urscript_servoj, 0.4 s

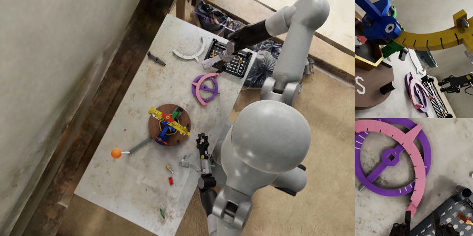R joints -27 107 -27 -111 60 14 13, 249 -390 93, 17 20 -96, 76 -65 0, 31. L joints 22 38 50 -91 -67 -13 -32, 169 -2 73, 50 -85 -16, -36 -37 86, 25. Camera 256 127 1434, 6 -12 -99, -91 -42 0
servoj([-0.4750, 1.8713, -0.4726, -1.9447, 1.0458, 0.2496, 0.2233]) # right
rq_move(140) # right
servoj([0.3755, 0.6565, 0.8703, -1.5803, -1.1736, -0.2250, -0.5587]) # left
rq_move(165) # left

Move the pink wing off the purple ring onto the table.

servoj([-0.5955, 1.5336, -0.1299, -1.9236, 0.7610, 0.5649, 0.3289]) # right
rq_move(123) # right
rq_move(162) # left
